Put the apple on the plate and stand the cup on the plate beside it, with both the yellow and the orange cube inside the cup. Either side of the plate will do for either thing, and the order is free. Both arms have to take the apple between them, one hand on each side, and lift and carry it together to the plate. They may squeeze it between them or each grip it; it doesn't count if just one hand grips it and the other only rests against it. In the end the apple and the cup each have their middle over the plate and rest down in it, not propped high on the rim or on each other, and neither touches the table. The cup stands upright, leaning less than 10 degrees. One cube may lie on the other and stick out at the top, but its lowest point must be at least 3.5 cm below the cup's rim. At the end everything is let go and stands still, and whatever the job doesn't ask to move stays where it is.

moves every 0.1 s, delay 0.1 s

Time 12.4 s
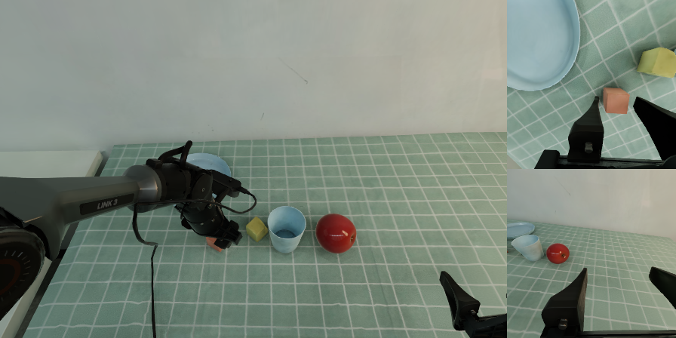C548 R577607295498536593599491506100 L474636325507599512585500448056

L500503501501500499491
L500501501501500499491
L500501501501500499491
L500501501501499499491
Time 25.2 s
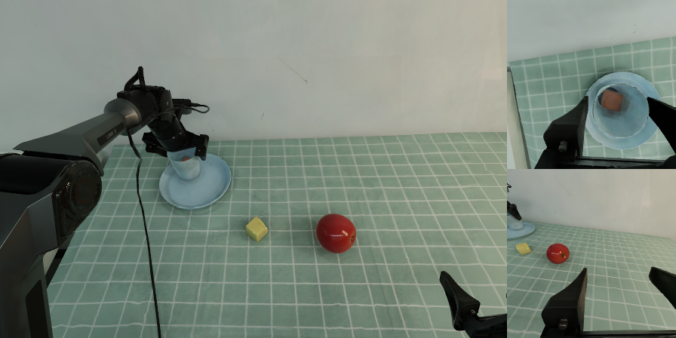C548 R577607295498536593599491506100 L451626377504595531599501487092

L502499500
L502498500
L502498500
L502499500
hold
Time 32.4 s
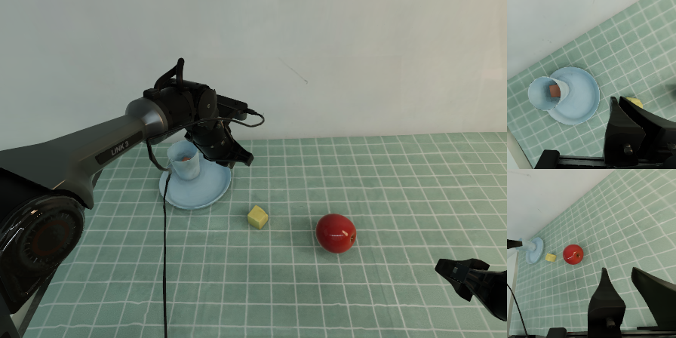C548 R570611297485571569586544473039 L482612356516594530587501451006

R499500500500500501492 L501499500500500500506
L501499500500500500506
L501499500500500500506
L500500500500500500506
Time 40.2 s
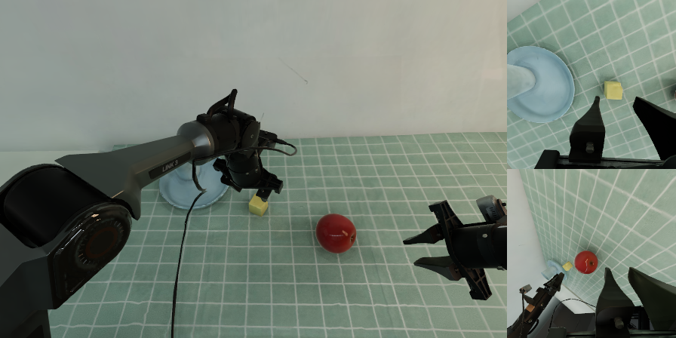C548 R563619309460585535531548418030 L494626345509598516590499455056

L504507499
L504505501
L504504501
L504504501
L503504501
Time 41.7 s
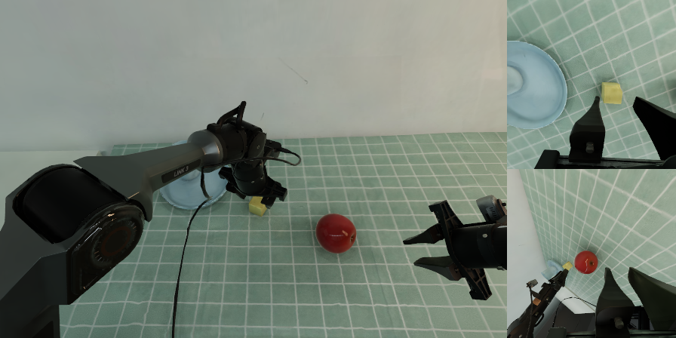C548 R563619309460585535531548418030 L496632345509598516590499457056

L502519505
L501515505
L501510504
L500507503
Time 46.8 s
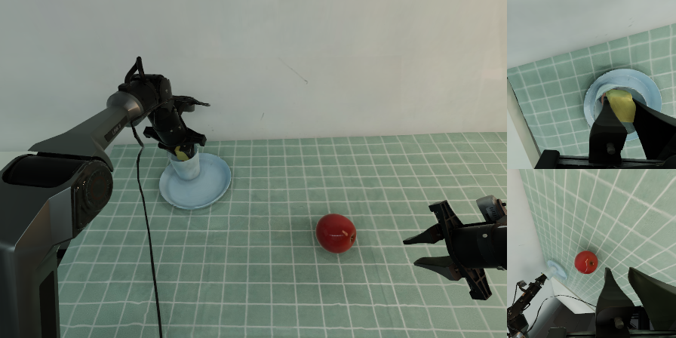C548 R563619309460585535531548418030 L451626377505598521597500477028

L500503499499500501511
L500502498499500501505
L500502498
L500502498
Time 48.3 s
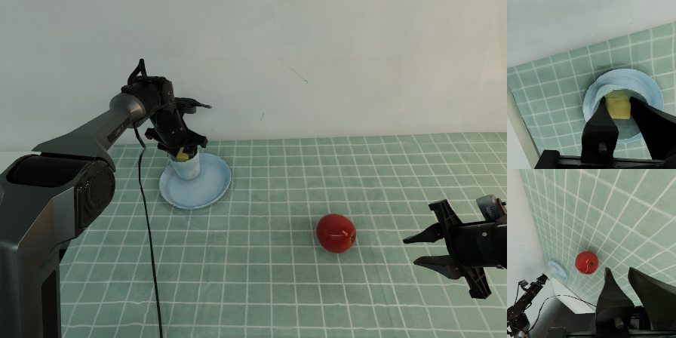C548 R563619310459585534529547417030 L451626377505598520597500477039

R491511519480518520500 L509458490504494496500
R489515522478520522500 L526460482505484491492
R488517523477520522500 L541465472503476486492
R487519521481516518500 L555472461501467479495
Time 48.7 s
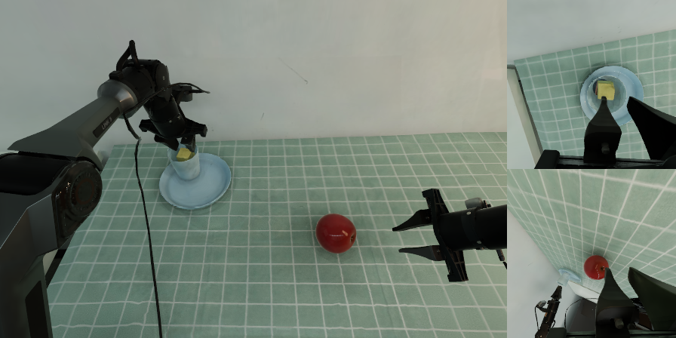C548 R561623317449582526503532405030 L455615372506597523599497487034

R486519518485513515500 L564476459501463475500
R490513509491507509500 L565482456499460472500
R494506503495504505500 L563487454497459470500
R496502499498501502500 L558492452494460470500
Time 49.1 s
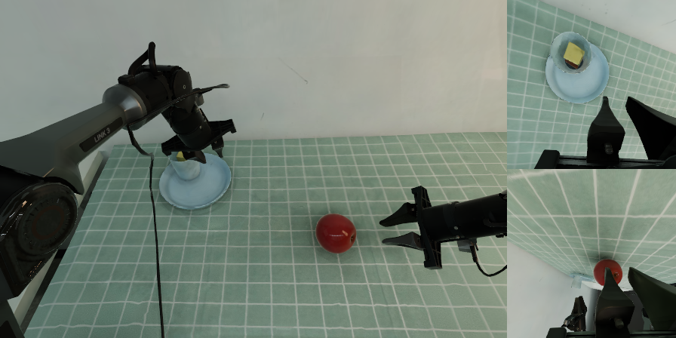C548 R558629323441578522486517403030 L474610356518595526593475527031

R497501498 L555496450492460469500
R497501498 L551500450489461470500
R498502498 L549504450487462470500
R498502498 L546509451484462470500
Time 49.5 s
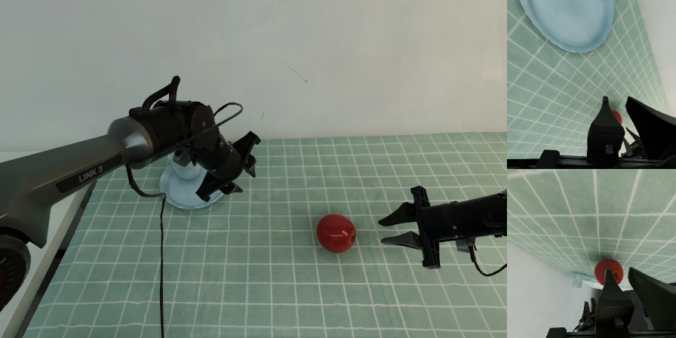C548 R558629323441577522485517403030 L492611338534590527561457566031

R499501498 L544514452482463471500
L543523462482466474500
L543529472484469477500
L536531489489478484500
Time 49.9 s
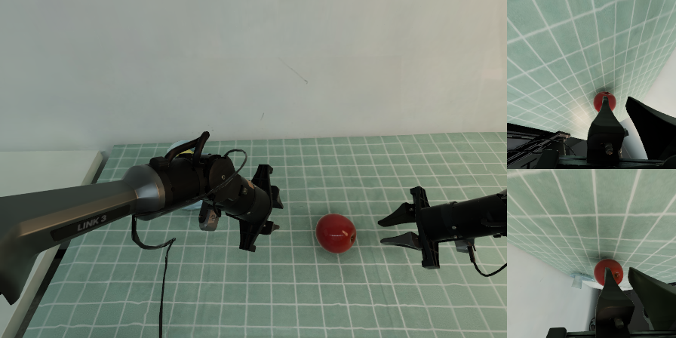C548 R558629323440577522485516402030 L507618321548584526518462590031

L529533500494485490500
L516522505498492495500
L507510505500496498500
L502502504
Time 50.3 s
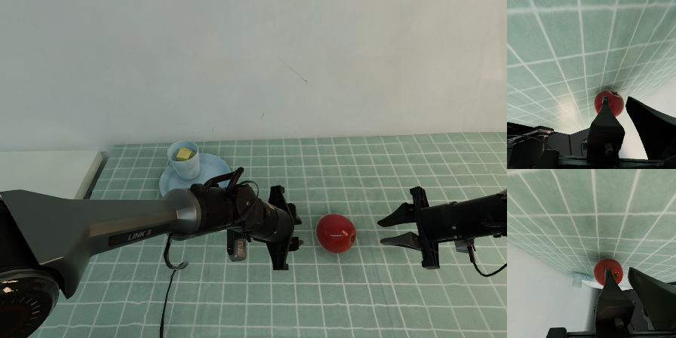C548 R558629323440577522486516402030 L517627319553581527499469595031

L500500503
L500500503
L500499503
L500499503
L500499502
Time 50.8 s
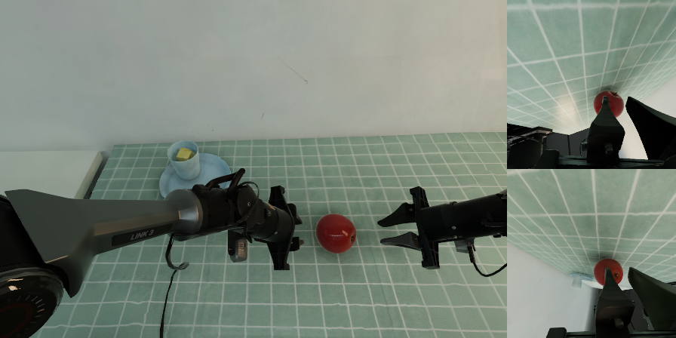C548 R557629322440577522486516402030 L517627319553580527499468595031

hold
hold
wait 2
R494507502 L505506503
R488513503 L510512506
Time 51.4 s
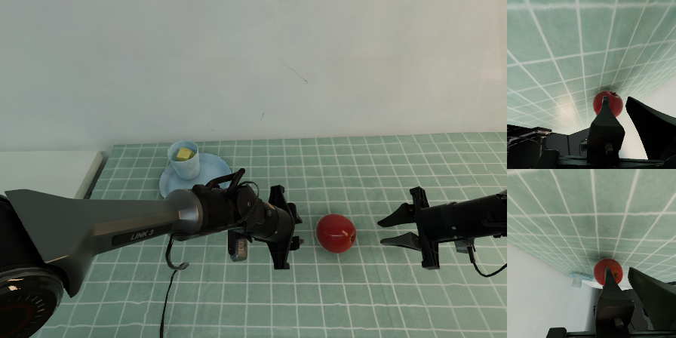C548 R557630322440577521486516402030 L517627320553580528498468595031

R484517506 L515517507
R484519509 L517519507
R486517510 L517516506
R487515509 L516514506
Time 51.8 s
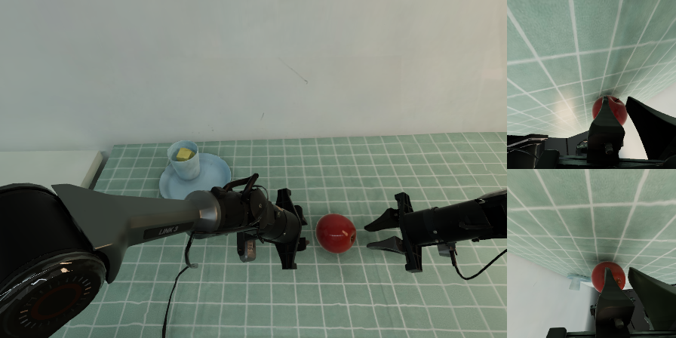C548 R551635323439576520486514402030 L521633322552581528498469595031

R488509508 L515507504
R490505507 L514502502
R495502506 L509499500
R499500505 L505499499
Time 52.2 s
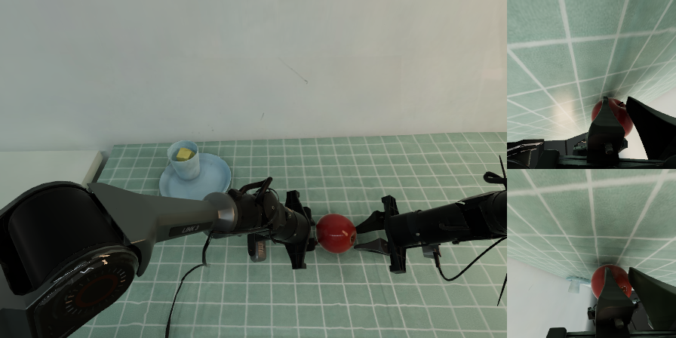C548 R547638324439577520486514402030 L525636323553580528498469595031

R501500505 L502500499
R502500505
R502500505
R502500505
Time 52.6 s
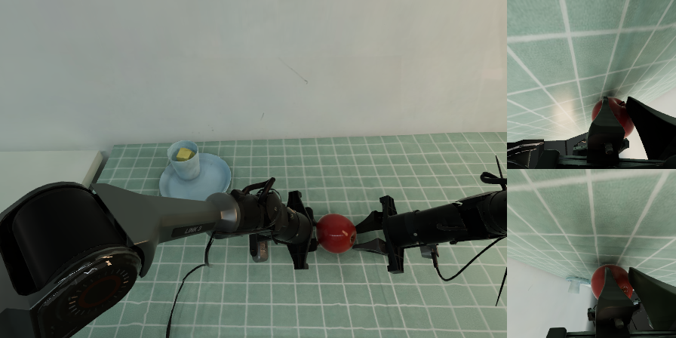C548 R546638324439577520485514402030 L526636323553580528498468595031

R502500504
R501499504
R500499503
R500499502
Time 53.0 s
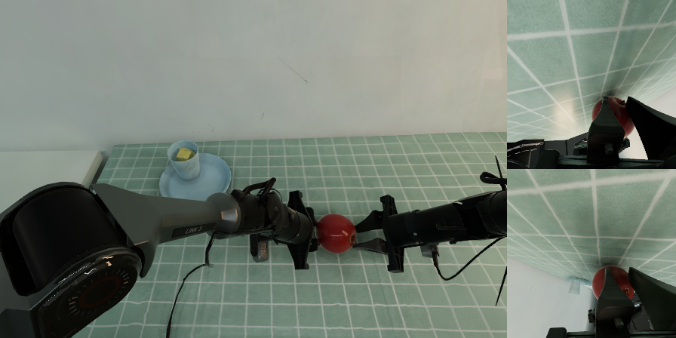C548 R547638325440577521485515402030 L526636323553580528498468595031

hold
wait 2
R497499500 L504500499
R494500499 L508500497
R495499499 L507500497
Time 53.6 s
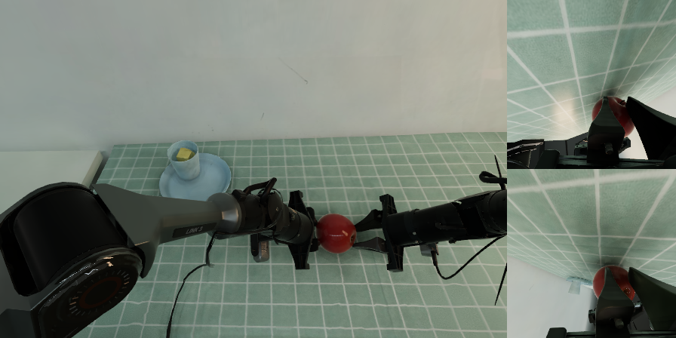C548 R547638325440577521485516402030 L527636323553580528498468595031

R496499499 L505500497
R496493497 L503494497
R495487497 L503489497
R489479500 L496481500
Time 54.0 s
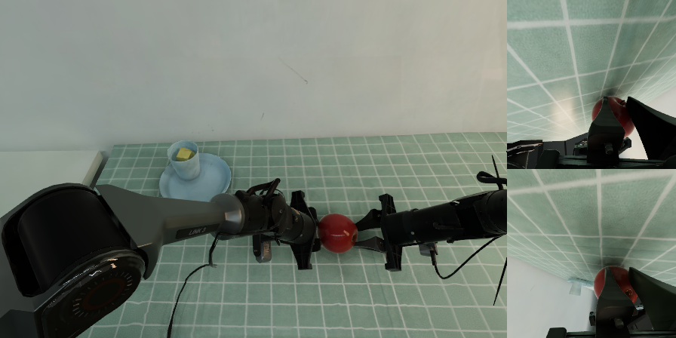C548 R547638326441578522484516403030 L527636323552580529497468595031

R482473503 L490474502
R469471508500498502500 L477471508
R460472511499498502500 L467473512500502499500
R450475515499498502500 L457477515
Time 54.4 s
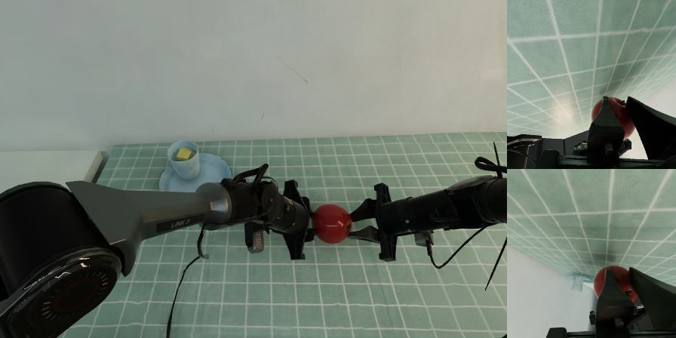C548 R542632328442578523484516403030 L522630326552580530497467594031

R444478516 L451481517
R440484518 L448486518
R438489518 L447489518
R438493518499499501500 L447491518499503500500
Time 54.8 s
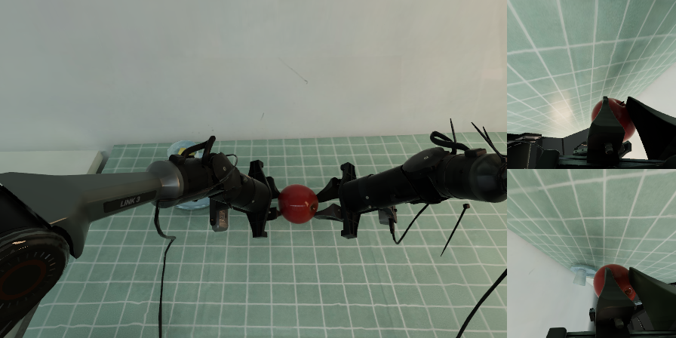C548 R524625336441577523484517403030 L505624335551580531497466594031

R439494518 L447492518
R439497518 L448495517499503499500
R439498519 L449496518499502498500
R440500520 L450497520499503498500
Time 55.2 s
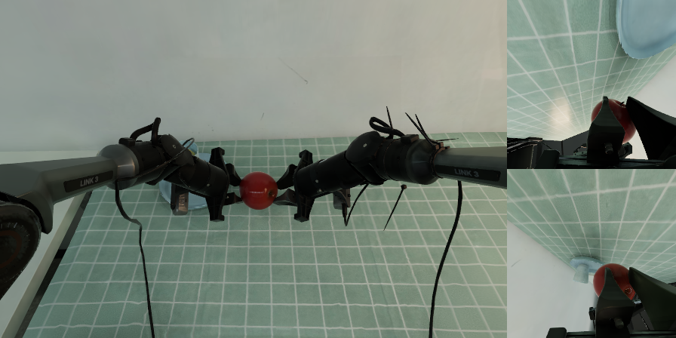C548 R504624344440577523484516403030 L485623343550581531497466594031

R440503520499499500500 L451500521499503498500
R442507519 L453506519498503497500
R444510517 L454510518498503497500
R451514513499499500500 L462514514498503497500
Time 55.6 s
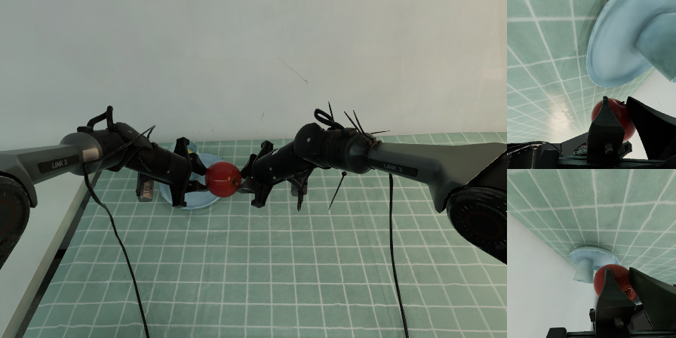C548 R485625353440576523484517403030 L466625352550581532497465594031

R458517510 L470517512499503497500
R471520505 L483519507499503497500
R480522501 L492520503499503497500
R489517498 L501516500499502497500
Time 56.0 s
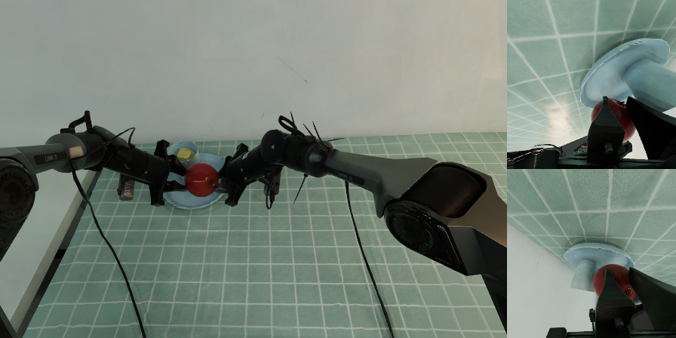C548 R473633358440577522484516403030 L454631357550581531498466594031

R493512498 L504511499499502497500
R495504498 L505504499499501497500
R495500498 L505500499500500497500
R500500500 L502499499
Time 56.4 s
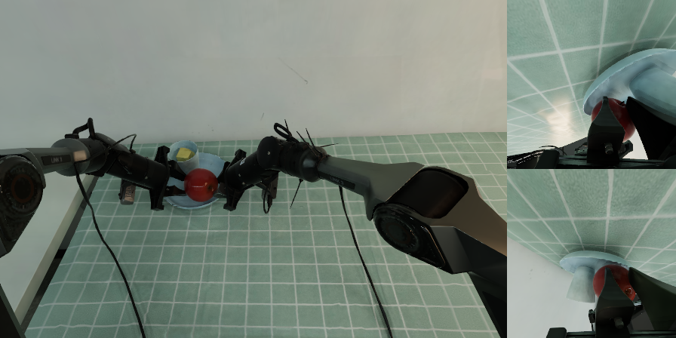C548 R472637358440577521485515402030 L453635357550581529499467594031

R505500502 L499499499
R509501501 L496499499
R512501500 L494499498
R509500500 L496498498499501497500
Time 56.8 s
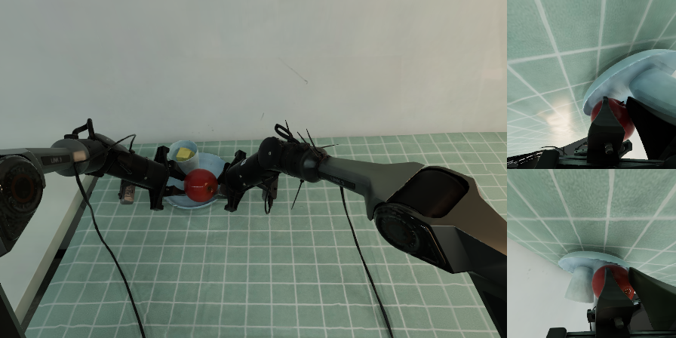C548 R473638357440577520486515402030 L453636357551581530499466594031

R507495503 L498498498499501497500
R505494504 L501498498499501497500
R504494504 L502499497
R504494504 L502499497
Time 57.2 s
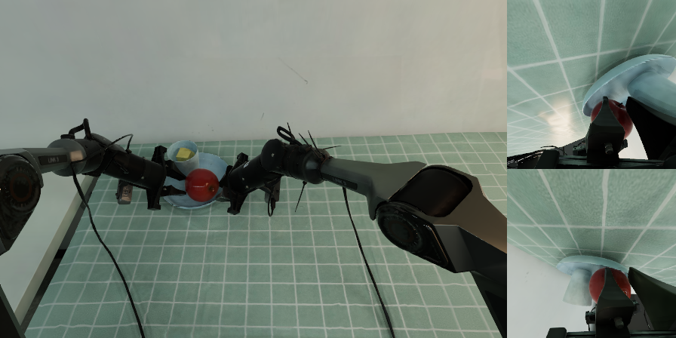C548 R474638356440577519487515402030 L451635357551581530499466594031

R504494504 L502499497
R503495503 L501499498
R502496502
R501498501
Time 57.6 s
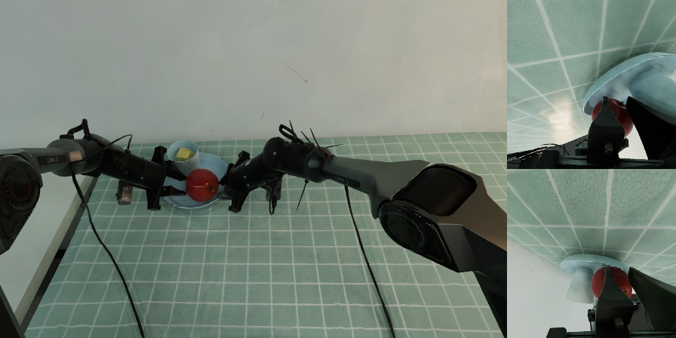C548 R475637357440577521486515402030 L452635357553580529499466594031

hold
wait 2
R510493497 L492491497
R519486494 L483483494
R529473491500500500540 L475468488
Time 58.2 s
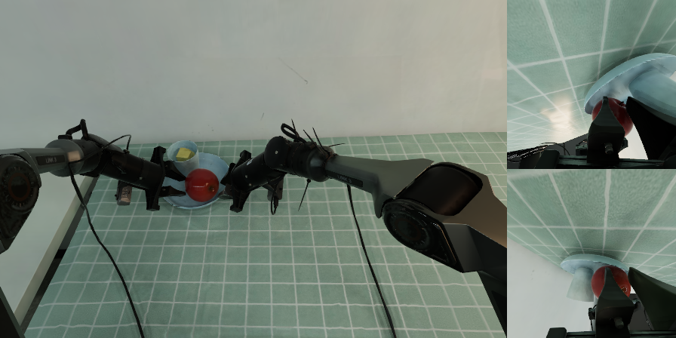C548 R476636356440577520486515402030 L451635356554580528499467594031

R535463489500500500540 L470456484
R532463489500499500540 L473456484500500502540
R527467488499498500537 L477462485500500502540
R515482490499498500525 L486476490500501502540
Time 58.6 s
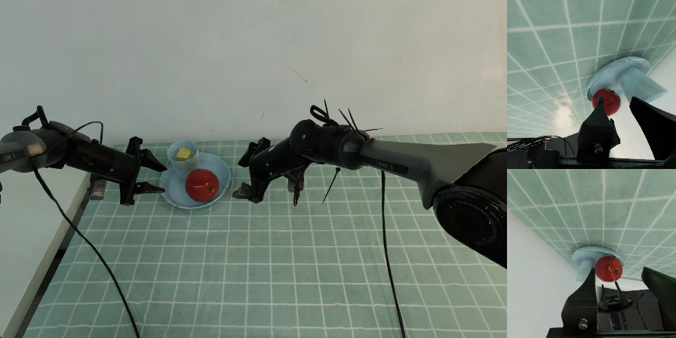C548 R487624355440576523484517403082 L442623352554579529498467594054

R507494492498498499510 L493487494500501501536
R502502494 L497494497500500501523
R500503495 L498496499500500501509
R500503496 L498496500
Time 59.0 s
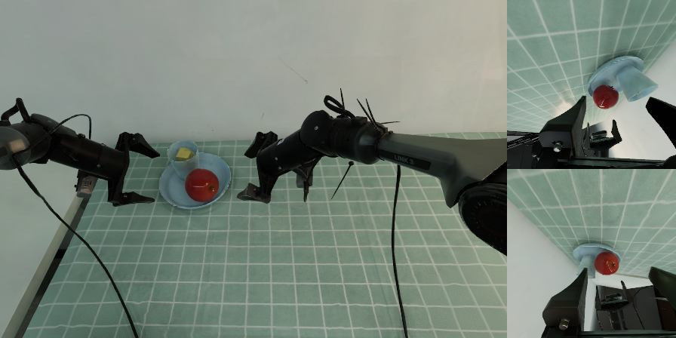C548 R490620354439576523485517403099 L440619350554579528499467594099

R500503496 L498496500
R500503497 L499497499
R500502498 L499498500
hold
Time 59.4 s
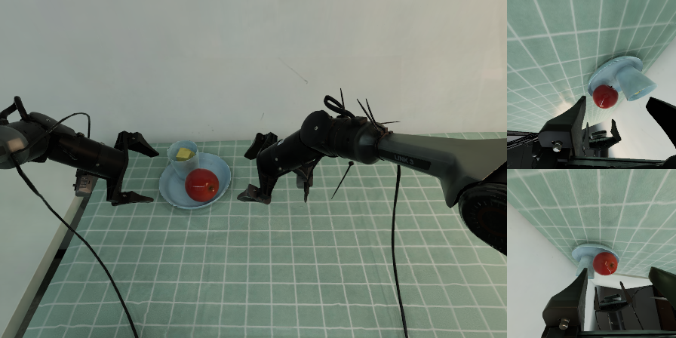C548 R490620353439577521486516402099 L440618350553580528499467594099

hold
hold
hold
hold
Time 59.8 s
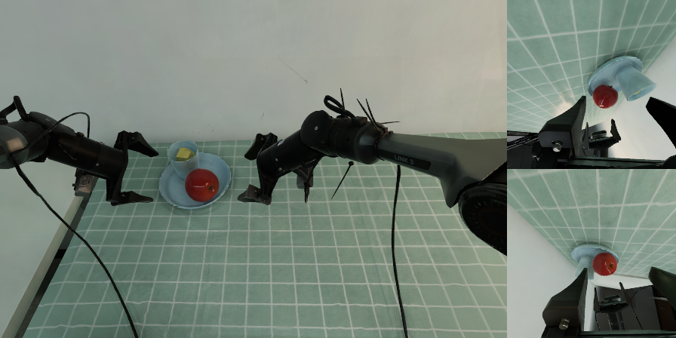C548 R490620353440577521486515402099 L439618350553580528499467594099

hold
hold
hold
hold
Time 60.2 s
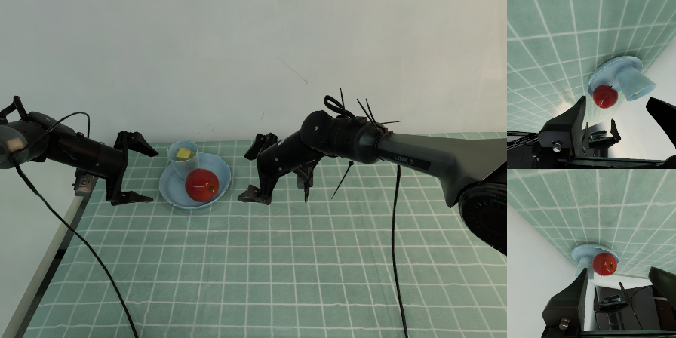C548 R490620353440577521486515402099 L439618350553580528499467594099

hold
hold
hold
hold
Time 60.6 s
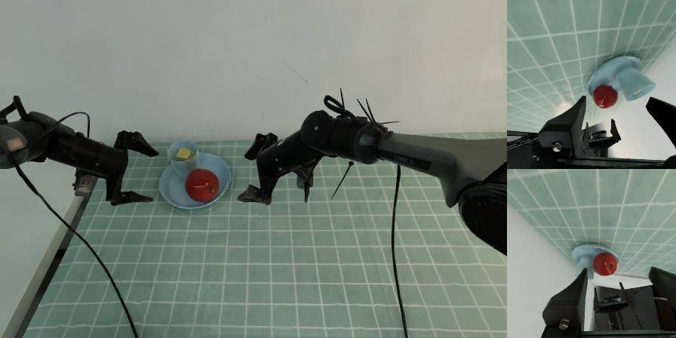C548 R490620353440577521486515402099 L439618350553580528499467594099

hold
hold
hold
hold
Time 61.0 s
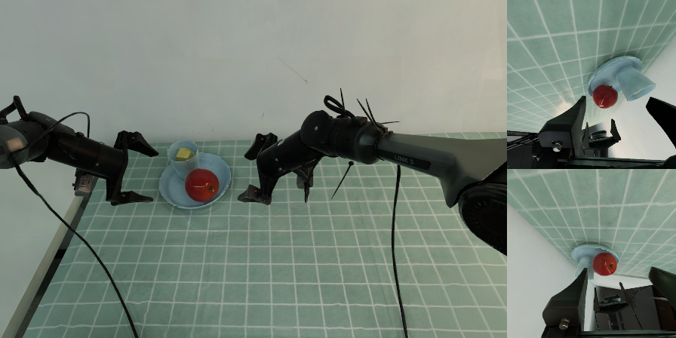C548 R490620353440577521486515402099 L439618350553580528499467594099

done
